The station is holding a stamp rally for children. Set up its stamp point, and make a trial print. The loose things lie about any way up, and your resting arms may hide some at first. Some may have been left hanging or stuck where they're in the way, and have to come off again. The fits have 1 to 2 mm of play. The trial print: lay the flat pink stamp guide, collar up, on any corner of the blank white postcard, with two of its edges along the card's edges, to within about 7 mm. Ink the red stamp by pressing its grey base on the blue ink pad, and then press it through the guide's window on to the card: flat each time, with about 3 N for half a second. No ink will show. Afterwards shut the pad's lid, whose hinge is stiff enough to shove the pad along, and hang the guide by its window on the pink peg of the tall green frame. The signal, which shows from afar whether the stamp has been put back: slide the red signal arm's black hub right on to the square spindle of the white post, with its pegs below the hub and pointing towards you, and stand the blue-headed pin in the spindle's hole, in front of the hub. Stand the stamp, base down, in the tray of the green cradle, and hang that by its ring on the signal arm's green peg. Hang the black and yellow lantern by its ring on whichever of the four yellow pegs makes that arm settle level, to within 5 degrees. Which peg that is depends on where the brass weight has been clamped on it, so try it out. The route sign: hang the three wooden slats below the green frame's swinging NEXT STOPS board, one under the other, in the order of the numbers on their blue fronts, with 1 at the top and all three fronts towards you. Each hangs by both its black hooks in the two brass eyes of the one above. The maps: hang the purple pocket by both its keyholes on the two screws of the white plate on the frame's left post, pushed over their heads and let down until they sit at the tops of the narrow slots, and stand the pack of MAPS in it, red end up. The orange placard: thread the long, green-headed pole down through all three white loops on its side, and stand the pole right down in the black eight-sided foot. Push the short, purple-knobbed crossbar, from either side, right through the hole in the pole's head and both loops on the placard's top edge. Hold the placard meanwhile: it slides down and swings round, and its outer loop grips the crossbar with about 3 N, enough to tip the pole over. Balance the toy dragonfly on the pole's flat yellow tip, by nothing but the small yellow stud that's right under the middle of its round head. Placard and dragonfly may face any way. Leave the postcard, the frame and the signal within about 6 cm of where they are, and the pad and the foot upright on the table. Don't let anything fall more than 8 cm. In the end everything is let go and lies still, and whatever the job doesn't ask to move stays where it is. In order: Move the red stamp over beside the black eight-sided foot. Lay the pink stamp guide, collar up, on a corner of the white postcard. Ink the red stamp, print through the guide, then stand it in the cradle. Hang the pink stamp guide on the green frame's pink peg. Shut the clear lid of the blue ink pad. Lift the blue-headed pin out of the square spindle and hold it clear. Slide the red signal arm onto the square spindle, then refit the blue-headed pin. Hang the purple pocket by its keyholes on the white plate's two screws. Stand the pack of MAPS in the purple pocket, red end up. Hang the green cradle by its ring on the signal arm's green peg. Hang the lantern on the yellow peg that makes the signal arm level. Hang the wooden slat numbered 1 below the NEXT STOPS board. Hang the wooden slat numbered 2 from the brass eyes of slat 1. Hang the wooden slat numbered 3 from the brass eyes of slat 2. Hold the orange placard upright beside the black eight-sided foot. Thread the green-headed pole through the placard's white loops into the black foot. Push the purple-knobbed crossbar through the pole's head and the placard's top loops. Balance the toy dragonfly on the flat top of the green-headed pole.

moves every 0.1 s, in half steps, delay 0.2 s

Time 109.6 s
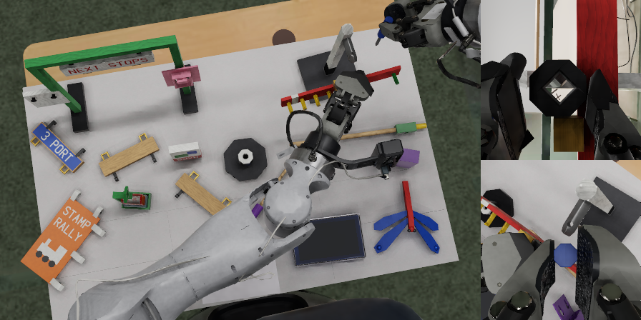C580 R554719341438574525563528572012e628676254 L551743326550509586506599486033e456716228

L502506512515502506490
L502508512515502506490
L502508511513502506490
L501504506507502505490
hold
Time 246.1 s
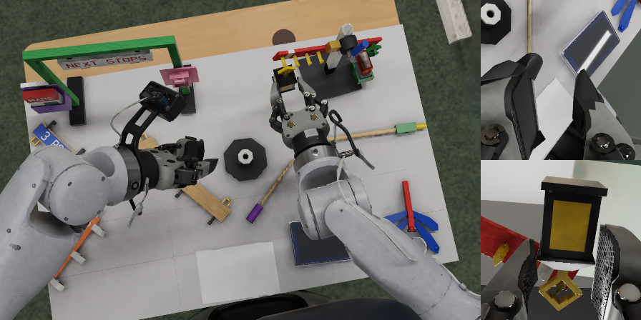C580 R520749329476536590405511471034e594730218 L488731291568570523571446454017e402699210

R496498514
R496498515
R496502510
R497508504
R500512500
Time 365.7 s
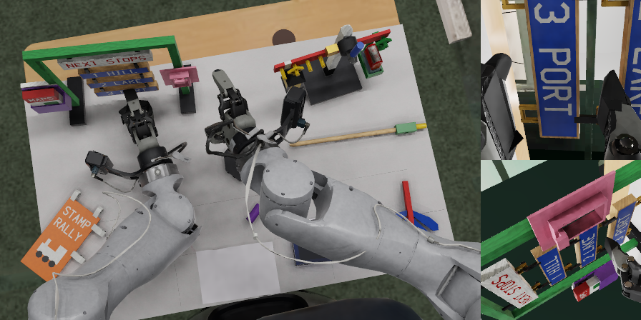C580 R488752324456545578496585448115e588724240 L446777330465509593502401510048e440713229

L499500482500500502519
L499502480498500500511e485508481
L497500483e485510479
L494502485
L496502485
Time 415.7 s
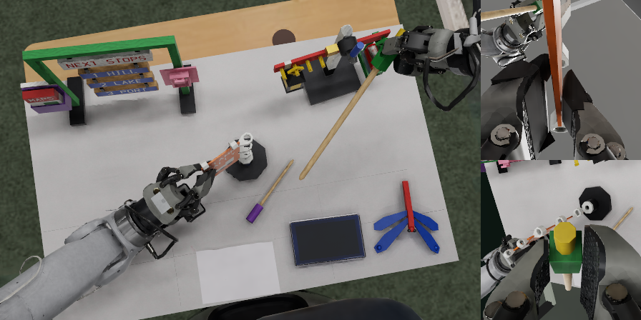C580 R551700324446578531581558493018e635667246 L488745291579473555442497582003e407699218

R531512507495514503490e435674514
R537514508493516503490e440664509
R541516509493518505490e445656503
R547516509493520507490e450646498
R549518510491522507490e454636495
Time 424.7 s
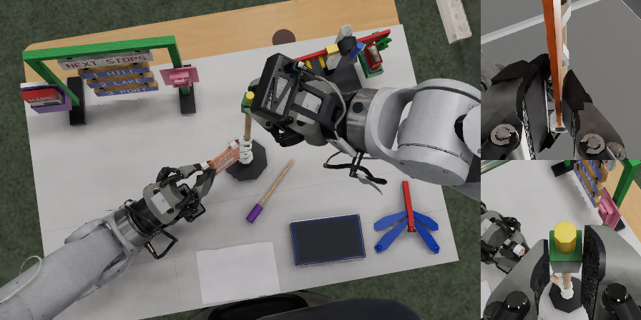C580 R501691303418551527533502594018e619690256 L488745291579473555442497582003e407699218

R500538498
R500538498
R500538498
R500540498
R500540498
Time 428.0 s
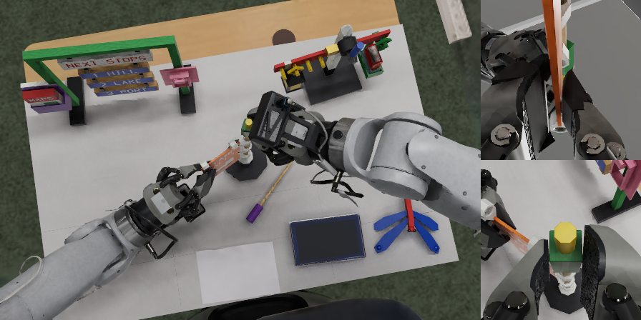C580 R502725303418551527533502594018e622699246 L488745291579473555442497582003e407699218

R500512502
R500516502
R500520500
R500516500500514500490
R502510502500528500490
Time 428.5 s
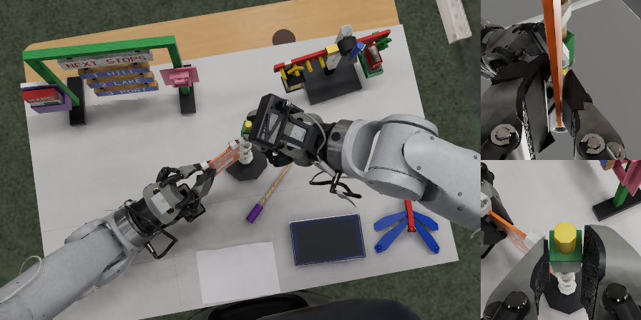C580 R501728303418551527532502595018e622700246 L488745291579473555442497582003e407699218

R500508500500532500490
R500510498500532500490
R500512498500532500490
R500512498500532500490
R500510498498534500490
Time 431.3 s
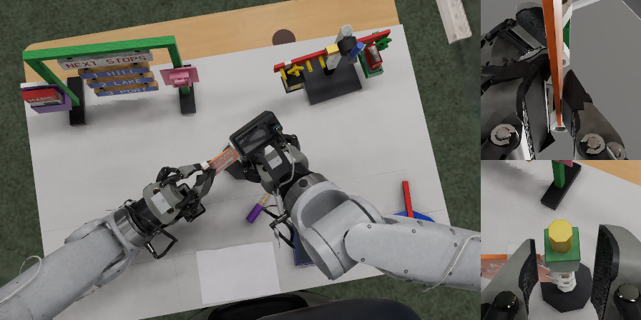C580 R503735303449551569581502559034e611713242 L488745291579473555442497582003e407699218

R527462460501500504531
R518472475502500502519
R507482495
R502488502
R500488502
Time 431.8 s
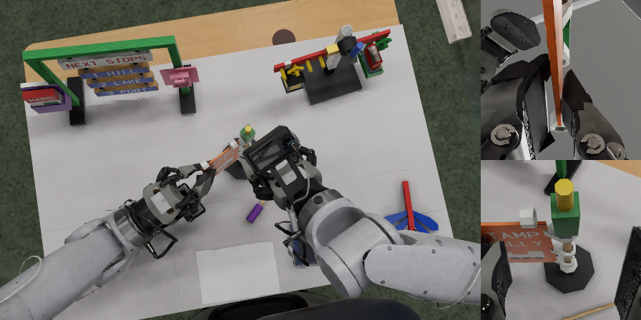C580 R507730297449551569581503558066e615713238 L488745291579473555442497582003e407699218

R499488504
R497488504
R498492502
R498494500
hold
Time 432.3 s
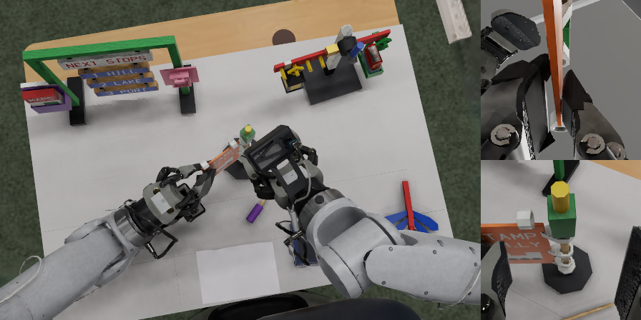C580 R507730298449551569581503558066e615713238 L488745291579473555442497582003e407699218

hold
hold
hold
R518494499500488490490
R537488498499476480490
R552482506504476474494
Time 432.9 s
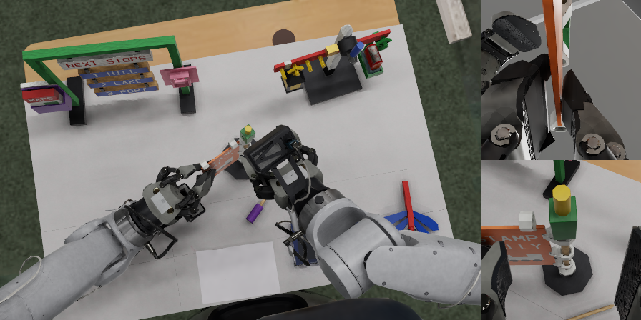C580 R507729297447551568580502560064e616712238 L488745291579473555442497582003e407699218

R550484506504476474500
R544486501502476474500
R542486501502476474500
R537488498502474476500
R535490499502476476500
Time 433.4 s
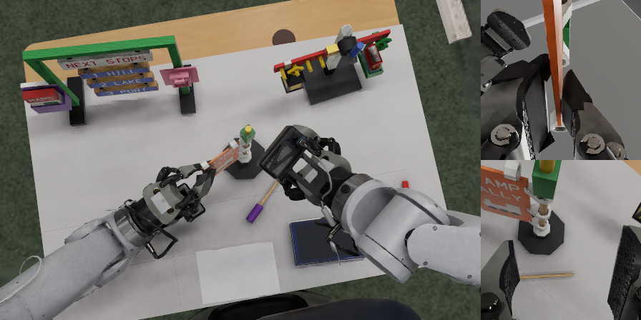C580 R516726295444563554561487578056e626700240 L488745291579473555442497582003e407699218

R531496497502476474500
R527498496502474474500
R521502495502474476500
R519504495502476476500
R514508490502476476500
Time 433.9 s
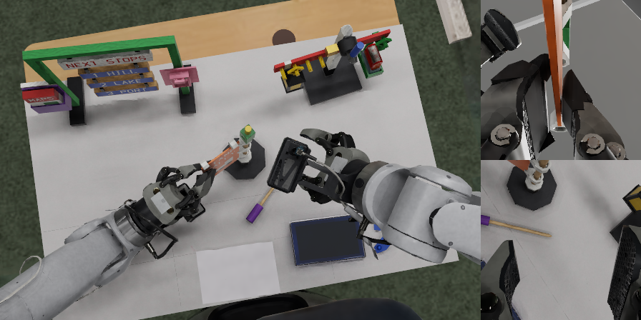C580 R523725292448575541535475590056e629693243 L488745291579473555442497582003e407699218

R508510487502474476500
R504516485500474476500
R500520486500474476500
R494524485500472476500e476486537
R493528483500472476500e476480539
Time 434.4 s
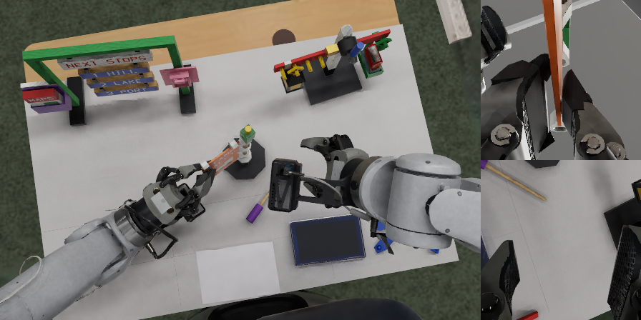C580 R526729289458585530506469595056e626691248 L488745291579473555442497582003e407699218

R492532485500474476500
R488536484500474476500
R483544481500472476500
R481548481500472476500e457482544
R477556478500472476500e450476549
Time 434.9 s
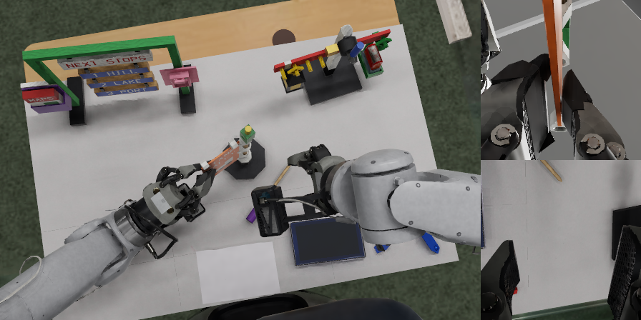C580 R525736285470593522479471593056e620690256 L488745291579473555442497582003e407699218

R478558484502472474500
R475562482500474476500
R471566479499474478500e431494538
R478548484499482484500e448478532
R481546491501484484500
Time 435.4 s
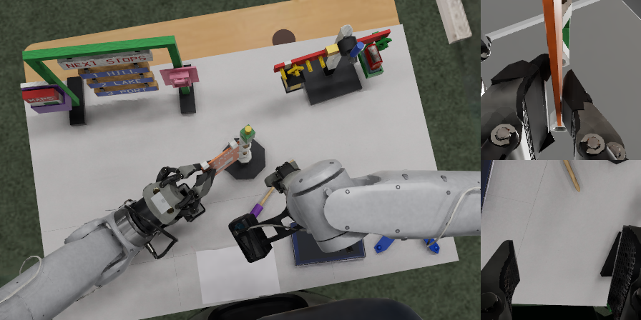C580 R519752279488598516448479583056e605689266 L488745291579473555442497582003e407699218

R477556492501482482500
R476556484499482484500e436492522
R476558484501482484500e432484522
R475560492503482482500
R475560490501484484500
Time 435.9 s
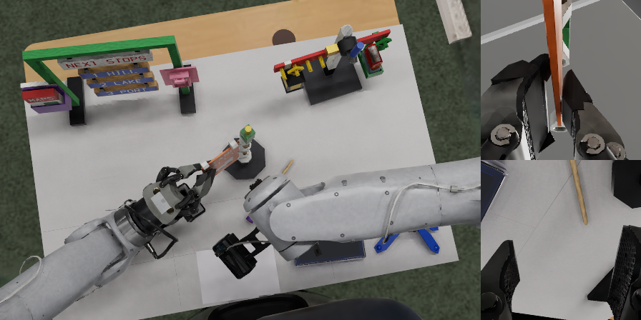C580 R514764276498599515435488575056e592688271 L488745291579473555442497582003e407699218

R483538489499490492500e448486510
R487532490499492494500e453474513
R489528502502490490500
R488530500501492492500
R489526494501494494500
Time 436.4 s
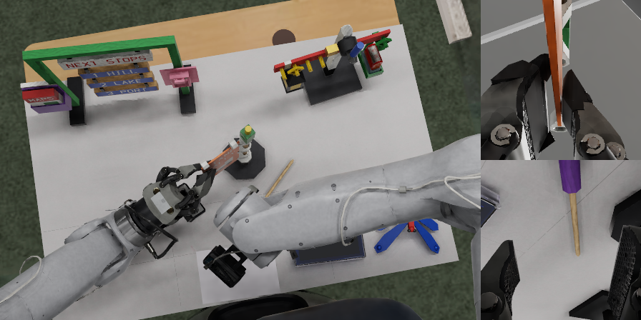C580 R508777274507598516425495566056e577686274 L488745291579473555442497582003e407699218

R493522493499496494500e465486503
R495518495e467478505
R495512505503496496500
R495512503
R494514499501496496500
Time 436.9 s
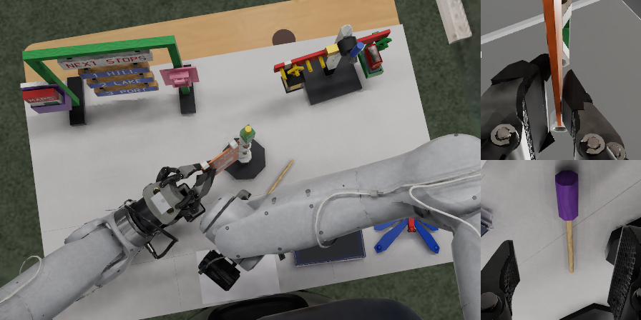C580 R506782273511598516422499562056e569685274 L488745291579473555442497582003e407699218

R496514497e478492499
R498510498e482486501
hold
hold
hold
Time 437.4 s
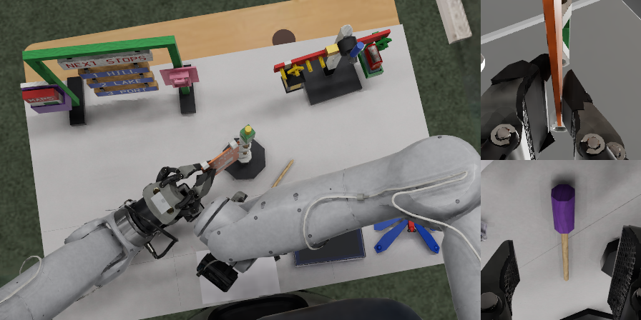C580 R505785273513598517420500560056e565684274 L488745291579473555442497582003e407699218

hold
Re513524494
Re527550486
R501504496e534564479
R503504496e533568473
Re532572467
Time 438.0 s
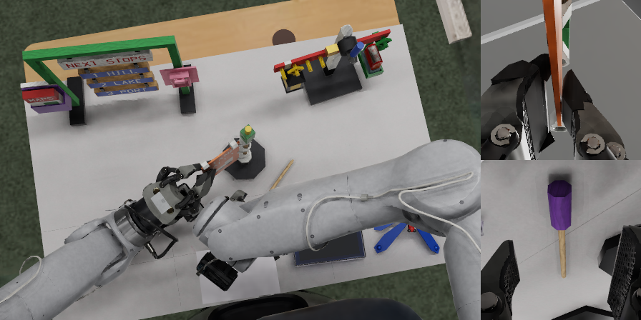C580 R505785273513598517420500560056e567689272 L488745291579473555442497582003e407699218

R504500503e533576459
R503500505e530580452
R505502505e522558461
R509502507
R510498514
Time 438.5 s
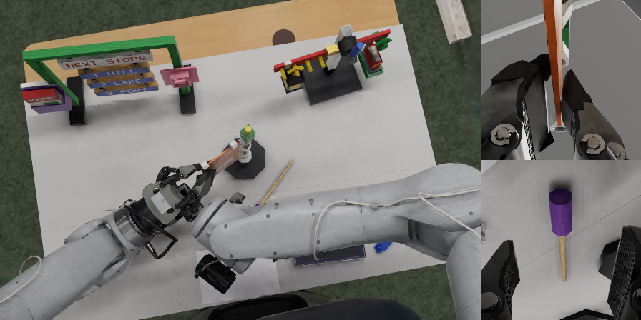C580 R504785272512598516420500560056e572701266 L488745291579473555442497582003e407699218

R504498511
R503500505
hold
hold
hold
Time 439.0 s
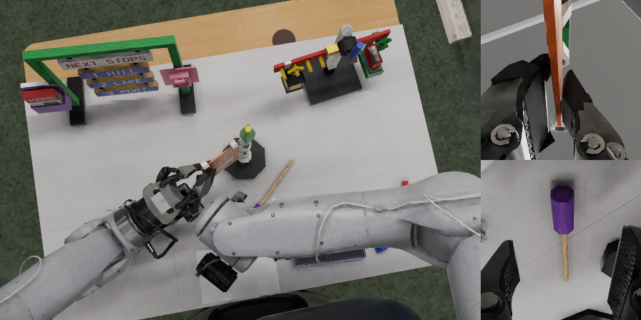C580 R505785273513598516420500561056e573705264 L488745291579473555442497582003e407699218

hold
R504512503500498500484
R508526503500498500484
R510532502500500500490e494486511
R508530501e489476517
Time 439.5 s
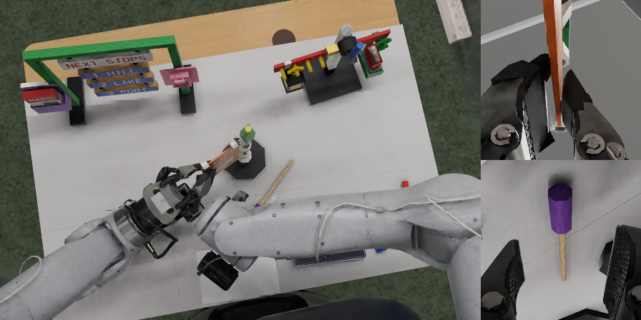C580 R505786274512598517420499560046e574705264 L488745291579473555442497582003e407699218

R504520511
R501516508
R500516502e484478514
R500516500e481470519
R501506508
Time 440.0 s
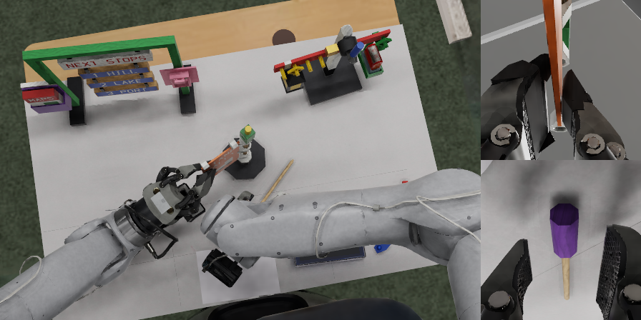C580 R507793274512598517420500560041e573703265 L488745291579473555442497582003e407699218

R499508506
R500512502
R500510500e482478511
R498504498e484476514
R497498504
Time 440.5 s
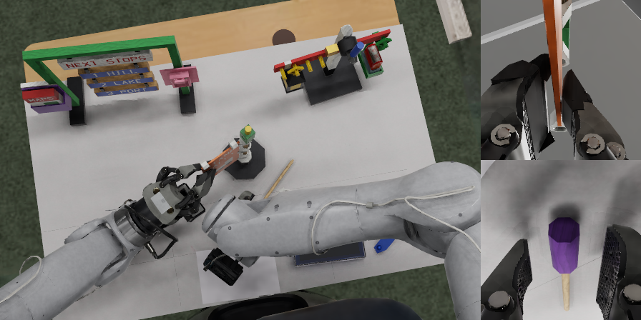C580 R507795275512598517420499560041e571700267 L488745291579473555442497582003e407699218

hold
hold
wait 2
R500500500500500500460
R502500500500500500460
R502500500500500500474
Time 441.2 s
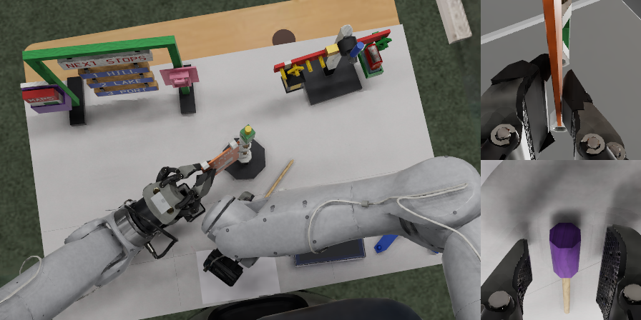C580 R507796275513598517420500560041e569697269 L488745291579473555442497582003e407699218

R502500500500500500486e495492503
R500502500500500500486e495492503
R500500500500500500486
hold
hold
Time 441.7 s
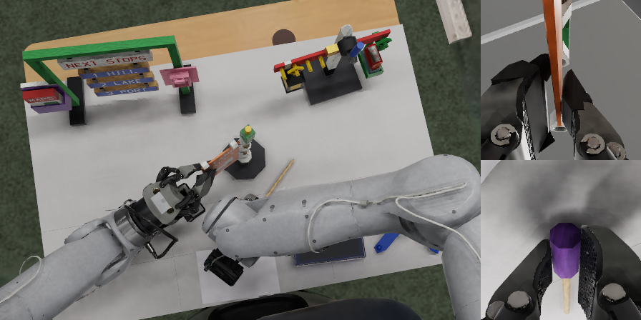C580 R507796275513598517420500560015e569696269 L488745291579473555442497582003e407699218

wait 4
R500492502
R500484502
R501466504
R501450504e501458520
R518454503493510509490e535454524
R538462506485520516490
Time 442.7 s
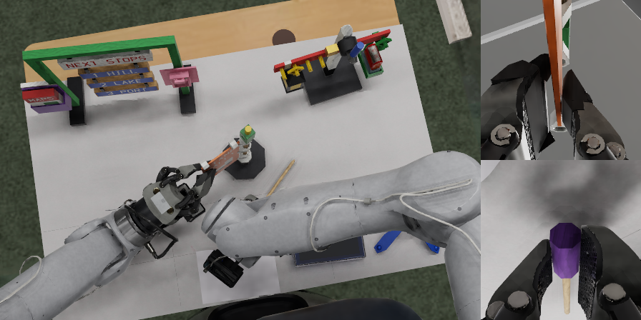C580 R507792274513598516420500560015e571694270 L488745291579473555442497582003e407699218

R554468506481526517490
R554468506481528519490
R550468506481528519490
R550470506481528519490
R545470507481528519490
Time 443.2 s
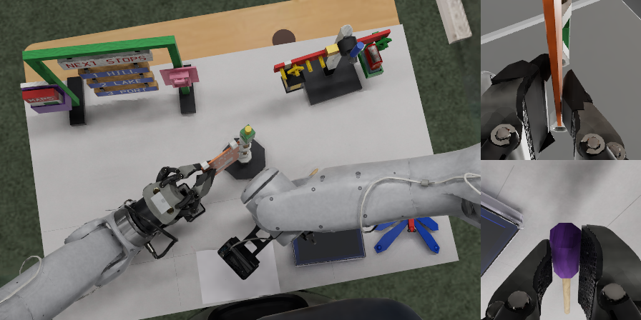C580 R516783273499600500432500574015e588686273 L488745291579473555442497582003e407699218

R547470509481528519490
R543470511481528519490
R543472511481528519490
R541472512481528519490
R541472512481528519490
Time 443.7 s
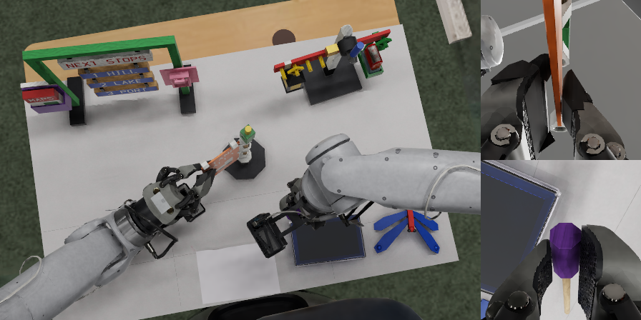C580 R526775273479596483451505587015e609682267 L488745291579473555442497582003e407699218

R539474512481526519490
R537476512481526517490
R534476516481528517490
R532476517481528519490
R532476517479528519490
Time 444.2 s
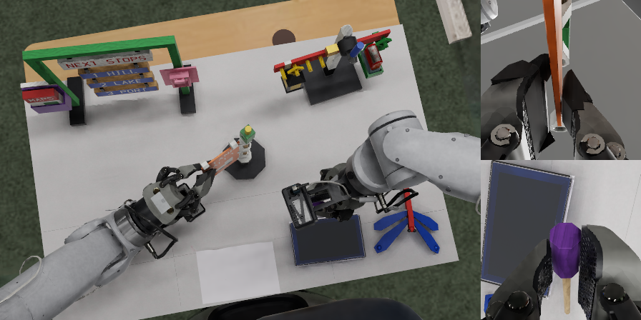C580 R533768275457586473471515594015e623679257 L488745291579473555442497582003e407699218

R532478517479528517490
R529478519481528517490
R527478519481528517490
R525480520481528517490
R523480522481528517490
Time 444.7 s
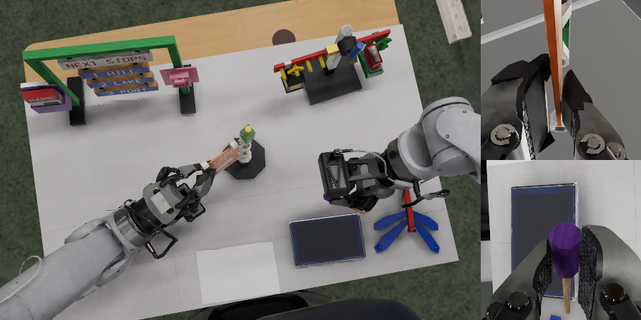C580 R539761278438573471488528595015e631677250 L488745291579473555442497582003e407699218

R521480522479528517490
R521480522479528517490
R514492512489516508490
R510502504498506502490
hold
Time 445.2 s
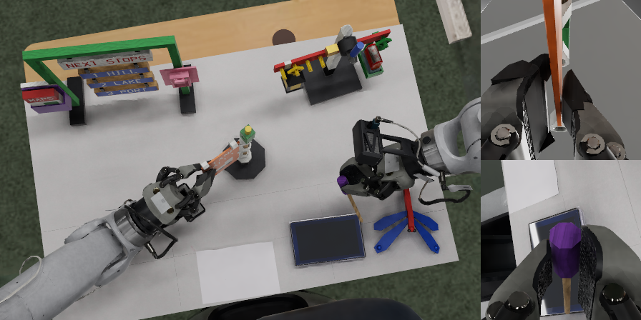C580 R543755283420555477506545589015e635676245 L488745291579473555442497582003e407699218

Re499492504
Re499492506
hold
R505490509491510507490
R510484516482522513490
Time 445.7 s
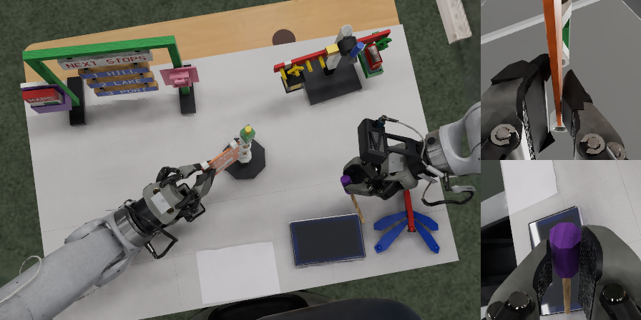C580 R544755283419555478507546589015e635675244 L488745291579473555442497582003e407699218

R515484523479528515490
R514484525479528515490
R510482524479528515490
R510482526479528515490
R508484526477528515490
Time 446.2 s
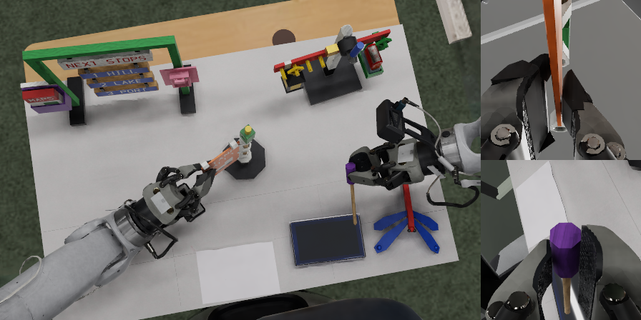C580 R545750288410541487517560578015e636675243 L488745291579473555442497582003e407699218

R508486528478530513490
R506488527478530511490
R502486527478528513490
R500484528478528513490
R500486528476528510490
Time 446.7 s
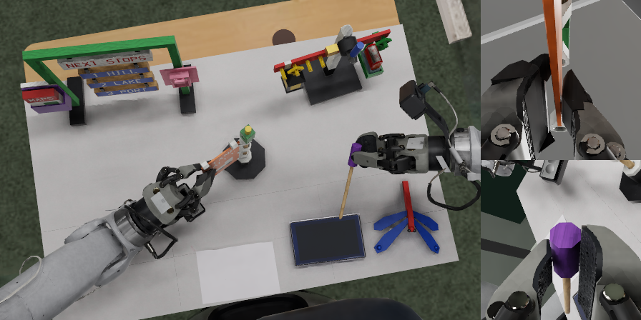C580 R545745295404529504525576560015e638675240 L488745291579473555442497582003e407699218

R498486528476528510490
R495488530476528508490
R493488531476528508490
R491486533476530508490
R488486535475530506490
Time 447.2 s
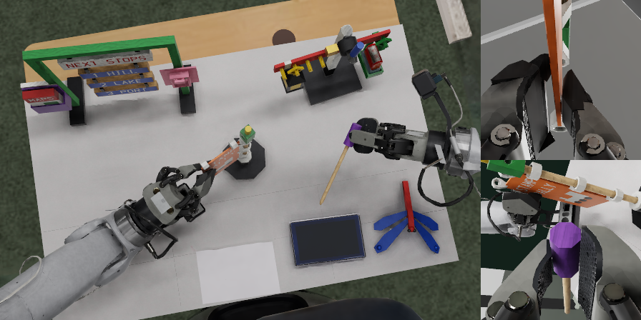C580 R544740304405522524529590533015e639675239 L488745291579473555442497582003e407699218

R486484534475528504490
R486484536477526502490
R486486538475528502490
R484486538474528500490
R478486535476524500490
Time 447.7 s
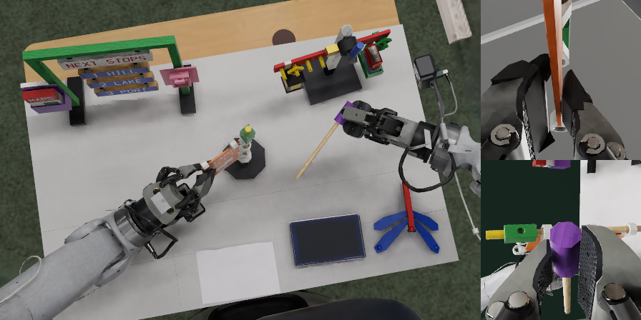C580 R541738313413526543530595502015e639674238 L488745291579473555442497582003e407699218

R484488522488514500490
R487492518488512496490
R488498522483516495490
R484490524485514496490
R490494515490508496490
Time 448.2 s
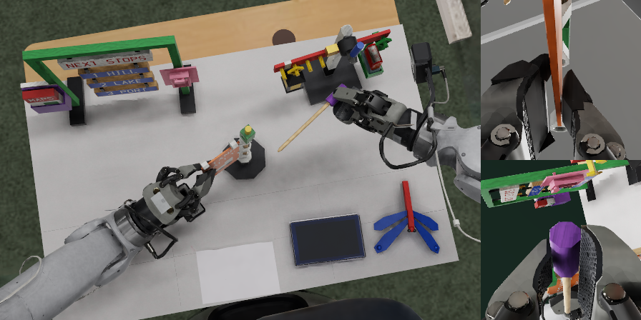C580 R537736320422536552529593479015e638673240 L488745291579473555442497582003e407699218

R492494513494506497490e495506505
R496502514491508494490e495506507
R494502511490508496490
R492500511490508496490
R494498513491508494490
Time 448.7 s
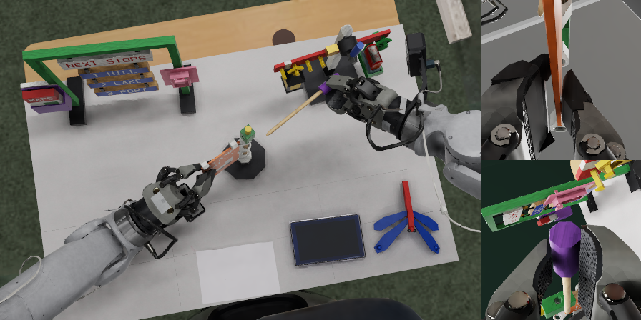C580 R535735323428543553530590467015e637674243 L488745291579473555442497582003e407699218

R494498513493506495490
R497498508
R499500504
R504502503
R504504503
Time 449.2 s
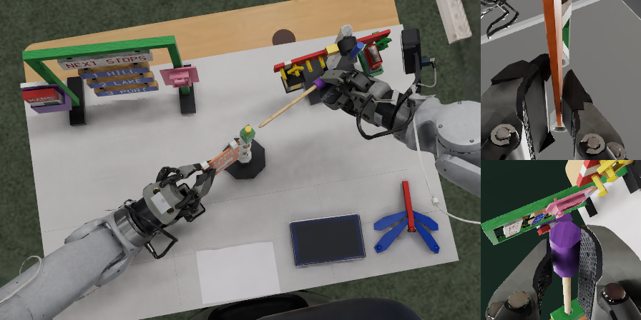C580 R533734325431548553530587460015e635674245 L488745291579473555442497582003e407699218

R504504503
R504504503
R502502502
hold
hold
hold
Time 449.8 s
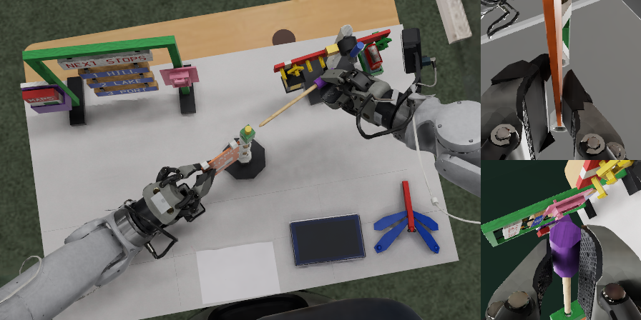C580 R533734325431549554530587460015e635674245 L488745291579473555442497582003e407699218

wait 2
R497502495 L500498500
R493502493 L500494500
R491500493 L500496500
R491502493
R491502491498500502490
R493502491
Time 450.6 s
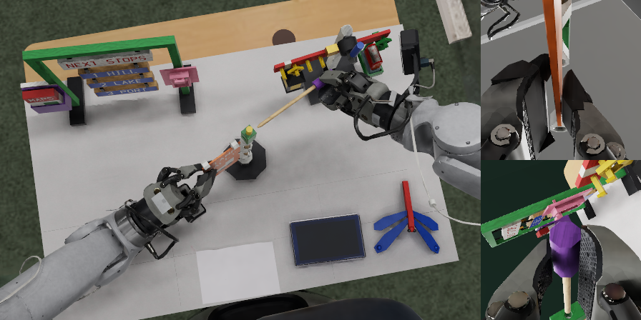C580 R533735325432549554530586460015e635674246 L489744291579473555443498582003e407699218

R497502495
hold
hold
hold
hold
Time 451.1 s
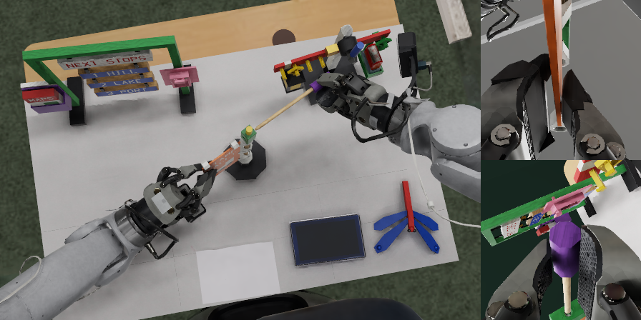C580 R532735324431549554530586459015e635674246 L489744291579473555443498582003e407699218

hold
R496502497
R495504495497502504490
R491504491
R489502490
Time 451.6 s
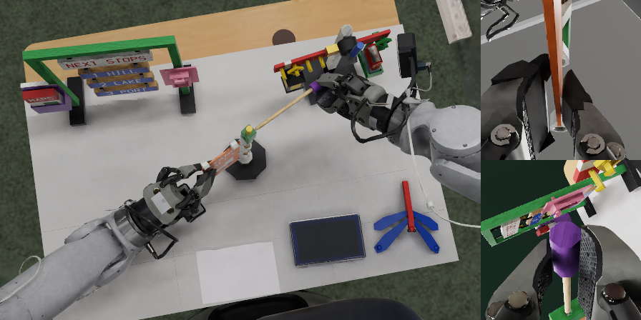C580 R531735324431549554529586459015e635674246 L488744291579473555443498582003e407699218

R487500490
R487500492
R493500495
R497500495
hold
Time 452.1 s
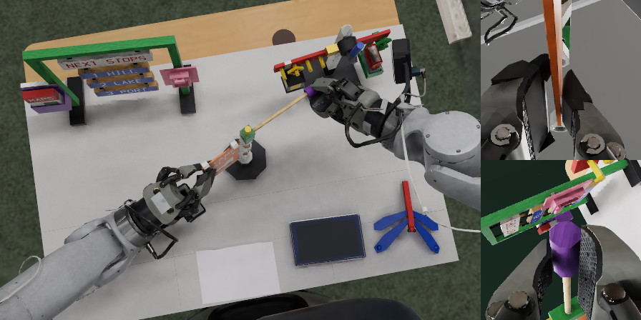C580 R529736322431549554528586458015e634675246 L488744291579473555443497582003e407699218

hold
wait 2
R492500497
R485500494500498500490
R479500491500496502490
R479502491
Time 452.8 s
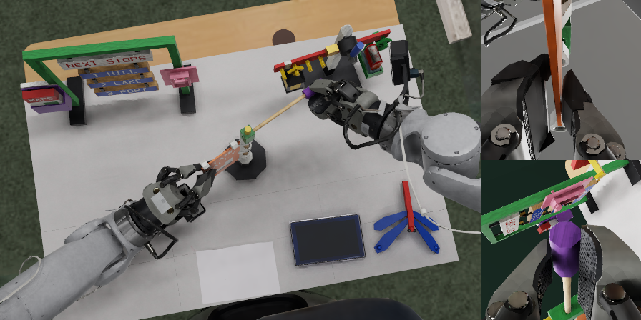C580 R529736321431549554528586458015e634675246 L488744291579473555443497582003e407699218

R481502491498496502490
R479502491
R478500488
R474500484
R471500479
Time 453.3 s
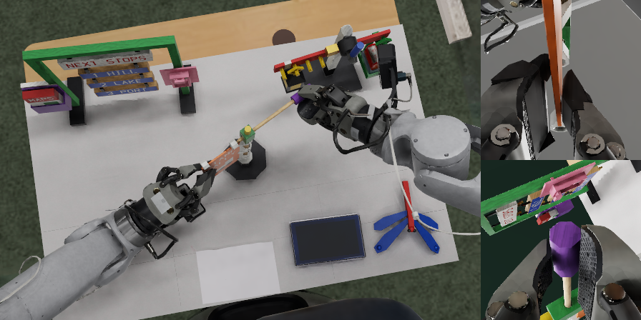C580 R523736319429548552528586458015e632676249 L488744291579473555443497582003e407699218

R471500479
R482500487
R483500489
R483498489
R482498487
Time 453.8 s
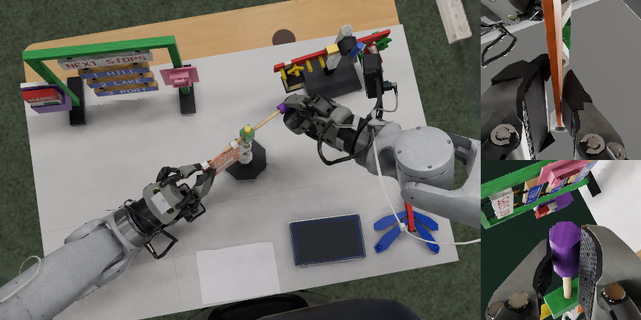C580 R518736315429548552528586458015e630677250 L488744291579473555442497582003e407699218

R489500492
R489500492
R489500492
R487500492
R487500492
